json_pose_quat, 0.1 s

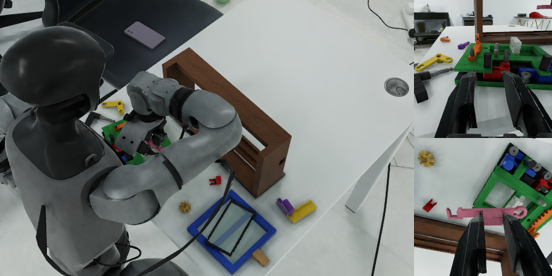R 187 25 120, 0 -1 -100, -21 98 -1, 19. L 115 156 37, 97 -24 2, -24 -97 0, 28. Camera -168 -475 1054, 40 38 -84, 69 -72 0
{"right": {"position": [0.187, 0.025, 0.120], "rotation": [0.002, 0.105, -0.994, 0.006], "gripper": 0.019}, "left": {"position": [0.115, 0.156, 0.037], "rotation": [0.086, 0.695, -0.085, 0.709], "gripper": 0.028}}

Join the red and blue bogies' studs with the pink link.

{"right": {"position": [0.179, 0.062, 0.128], "rotation": [0.003, 0.140, -0.990, -0.002], "gripper": 0.000}, "left": {"gripper": 0.029}}
